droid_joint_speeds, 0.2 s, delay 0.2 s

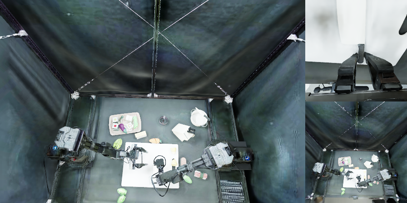R joints 21 25 6 -1 59 104, -163 -65 22, 1 -1 -100, 14 -99 2, 14. L joints -7 9 53 -8 -40 5, -38 29 73, -5 -91 -41, 100 -4 -1, 64. Camera -191 22 1252, 42 -2 -91, 2 -100 3

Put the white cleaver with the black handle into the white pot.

[0.00, -0.28, -0.07, 0.01, 0.34, -0.01, 0.88, 0.00, 0.00, 0.00, 0.00, 0.00, 0.00, 0.00]
